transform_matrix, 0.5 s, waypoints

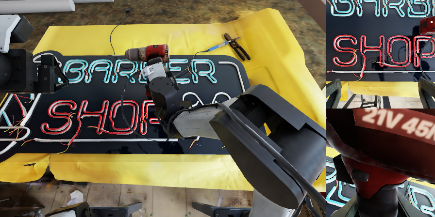R 469 30 144, 99 8 -12, 11 -95 30, 39. L 281 279 311, 47 0 -88, 2 -100 1, 98. Camera 72 13 558, 50 1 -87, 0 -100 -1
right matrix: 0.085 0.112 0.990 0.469 0.314 -0.946 0.080 0.030 0.946 0.304 -0.116 0.144; gripper: 0.039
left matrix: 0.883 0.020 0.469 0.281 0.020 -1.000 0.004 0.279 0.469 0.006 -0.883 0.311; gripper: 0.098

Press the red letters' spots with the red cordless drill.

right matrix: -0.061 0.066 0.996 0.471 0.178 -0.981 0.076 0.029 0.982 0.182 0.048 0.194; gripper: 0.000
